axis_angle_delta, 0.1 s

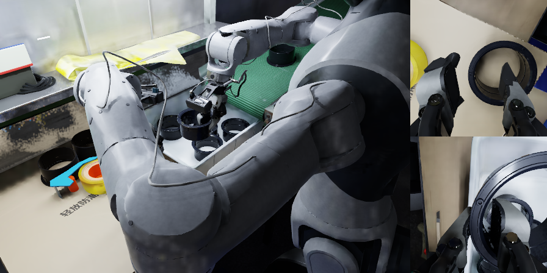R 368 56 230, 1 33 -94, 100 4 3, 18. L 371 286 281, 14 -44 -89, -94 -35 2, 39. Camera -95 656 746, 50 -63 -59, -78 -62 0

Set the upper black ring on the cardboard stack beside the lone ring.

right position: -1.3 2.4 1.2; rotation: 0.00 -0.01 1.00 4.9; gripper: 0.0
left position: 3.5 -0.1 1.5; rotation: -0.84 -0.16 0.52 3.8; gripper: 4.0
